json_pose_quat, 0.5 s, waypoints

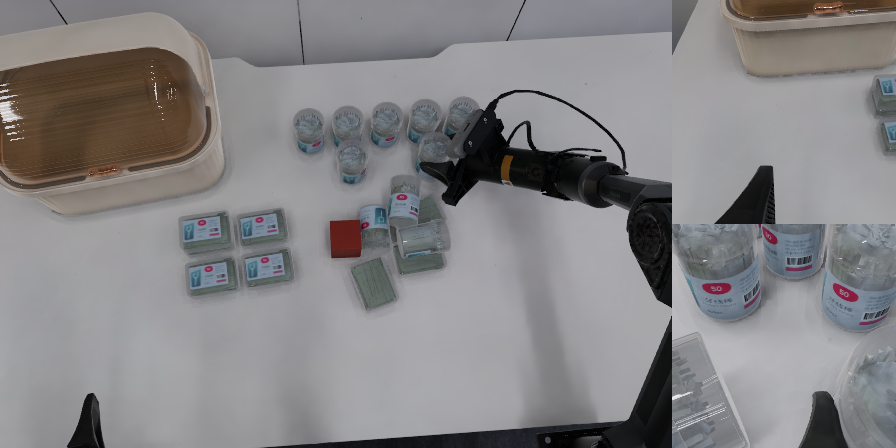R 483 -176 52, 50 64 -58, 79 -62 0, 51. L 111 325 286, 85 9 -53, 8 -100 -3, 99. Camera 85 28 845, 34 -3 -94, -9 -100 0
{"right": {"position": [0.483, -0.176, 0.052], "rotation": [0.200, -0.801, -0.388, -0.410], "gripper": 0.051}, "left": {"position": [0.111, 0.325, 0.286], "rotation": [0.034, -0.873, -0.027, -0.486], "gripper": 0.099}}

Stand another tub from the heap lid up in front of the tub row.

{"right": {"position": [0.486, -0.170, 0.045], "rotation": [0.207, -0.796, -0.389, -0.416], "gripper": 0.045}}
